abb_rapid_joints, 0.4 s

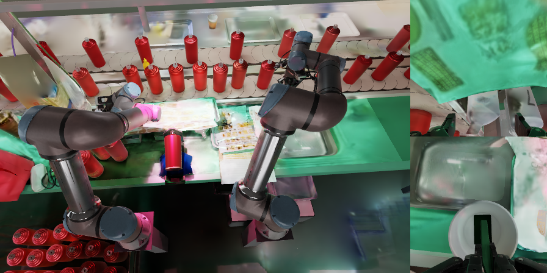R joints 64 -60 76 -98 -94 -31, 639 -498 151, -14 -2 -99, -9 100 0, 13. L joints 78 -64 109 -134 -41 -90, 620 518 99, 16 75 -65, -98 21 0, 78. Camera -171 -8 1072, 52 -2 -86, -6 -100 -1
T_ROB_R: MoveAbsJ [63.6,-60.2,75.7,-98.3,-94.2,-30.5], vmax, fine, tool0;
T_ROB_R: g_MoveTo 12.7;
T_ROB_L: MoveAbsJ [77.7,-64.5,108.9,-133.7,-40.6,-90.0], vmax, fine, tool0;
T_ROB_L: g_MoveTo 78.1;

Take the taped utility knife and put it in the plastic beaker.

T_ROB_R: MoveAbsJ [63.5,-59.3,77.5,-101.0,-94.2,-30.6], vmax, fine, tool0;
T_ROB_R: g_MoveTo 0.0;
T_ROB_L: MoveAbsJ [77.7,-64.5,108.9,-133.6,-40.6,-90.0], vmax, fine, tool0;
T_ROB_L: g_MoveTo 77.7;
